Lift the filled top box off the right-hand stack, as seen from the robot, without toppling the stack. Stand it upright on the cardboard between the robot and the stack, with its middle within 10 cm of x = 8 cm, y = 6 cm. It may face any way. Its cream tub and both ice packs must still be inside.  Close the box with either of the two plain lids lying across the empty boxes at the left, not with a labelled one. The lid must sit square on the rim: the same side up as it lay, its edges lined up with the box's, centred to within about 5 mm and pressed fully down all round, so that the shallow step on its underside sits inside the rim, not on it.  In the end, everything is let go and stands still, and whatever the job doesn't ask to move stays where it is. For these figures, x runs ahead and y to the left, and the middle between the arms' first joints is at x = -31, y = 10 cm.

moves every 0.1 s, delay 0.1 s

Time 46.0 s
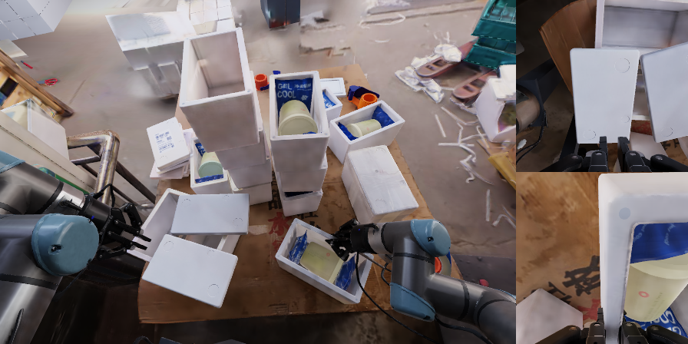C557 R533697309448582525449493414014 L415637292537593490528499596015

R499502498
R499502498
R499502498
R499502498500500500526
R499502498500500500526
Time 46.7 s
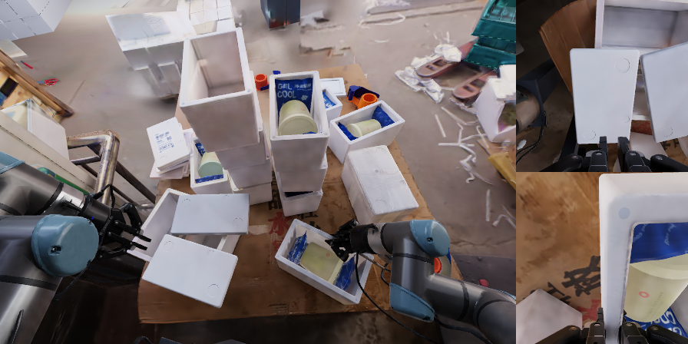C557 R533697308448582525449493414015 L415637292537593490528499596015

R500500499500500500524
R500500500500500500506
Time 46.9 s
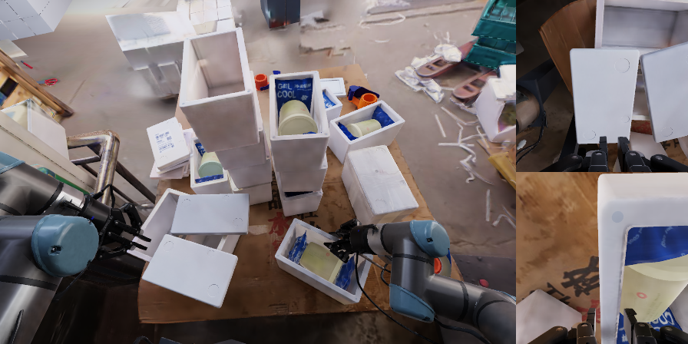C557 R533697308448582524449493414036 L415637292537593490528499596015

R499492500
R499484499
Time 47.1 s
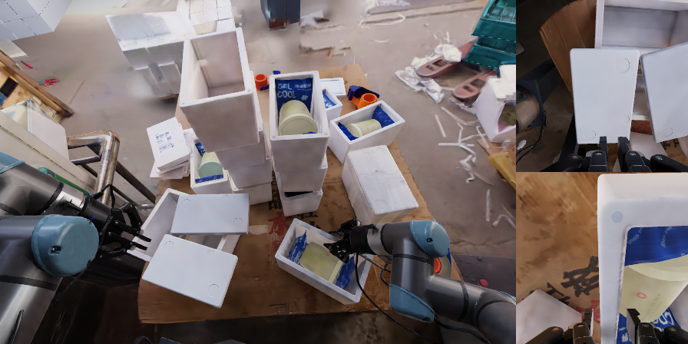C557 R533697308448582524449493414039 L415637292537593490528499596015

R497465499502500499500
R496448499504500498500
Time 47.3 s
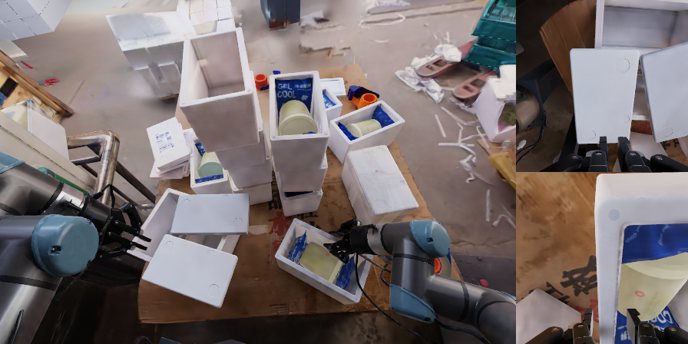C557 R533696308448582524449493414040 L415637292537593490528499596015

R492437497505500497500
R489430496505499496500
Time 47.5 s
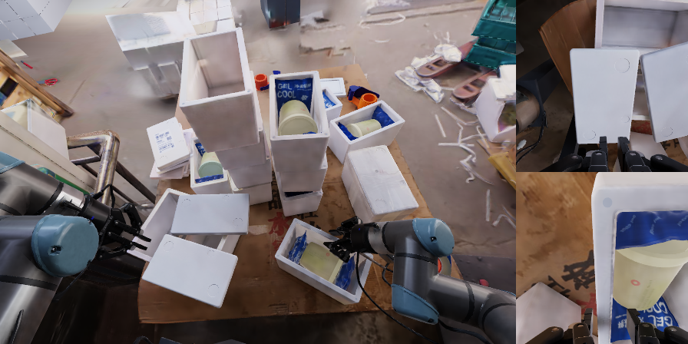C557 R532690308448582525449494414040 L415637292537593490528499596015

R476436490503498493500 L498503501500500502500
R464443485500497491500 L496506502
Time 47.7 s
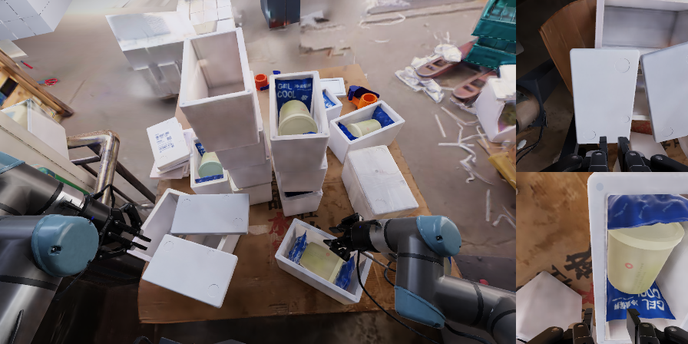C557 R531682307449582527449497414040 L415637292537593490528499596015

R444458477497495487475 L489515504501500506500
R428471470494493484475 L483524506502501509500
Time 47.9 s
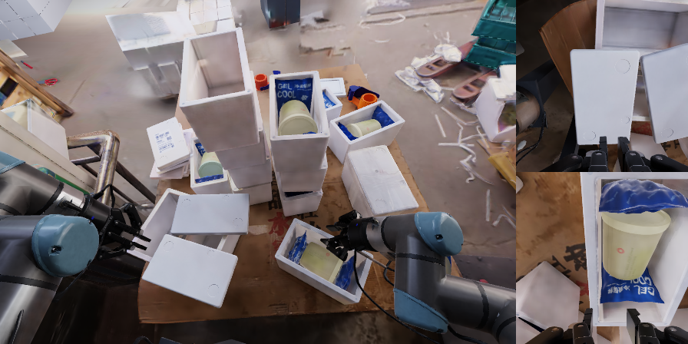C557 R527675306452584526450499413040 L415637292536593490528499596015

R415481464491491481475 L476534508502501513500
R407488460490491480490 L470542510503501516500
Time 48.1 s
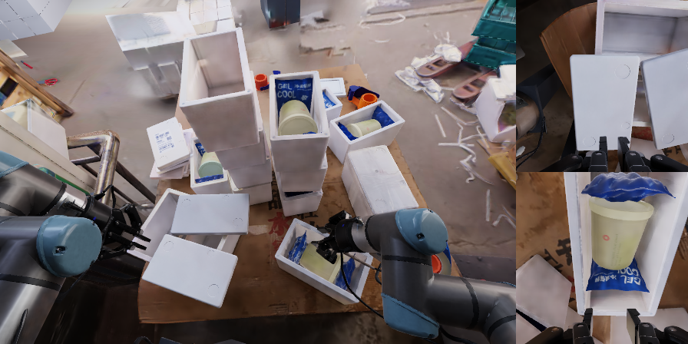C557 R519672302457587523453500412035 L413640293533594491529499596015

R402491458489490479484 L466547511503501518500
R400494457489490478500 L464550511503501519500
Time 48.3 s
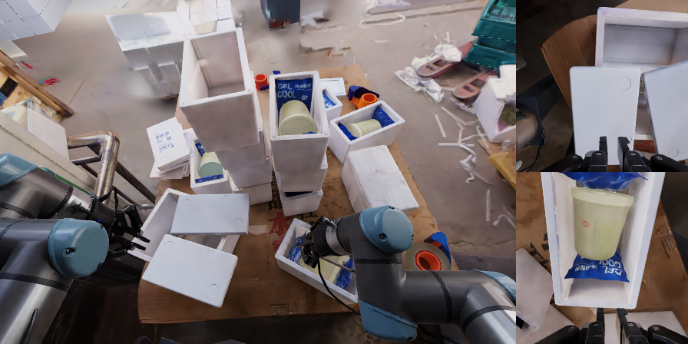C557 R508670298463591517456500410015 L410644294527596492529500596015

R398495457488490478500 L463551511504501520500
R398495457488490477500 L463551511504501520500
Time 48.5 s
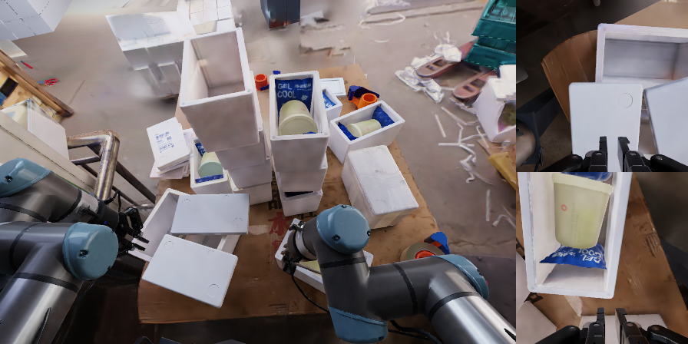C557 R496669292471595511460499408015 L406650295519598493529501596015

R404496459489490479500 L467546510503501518500
R411496462490491480500 L471541509503500516500
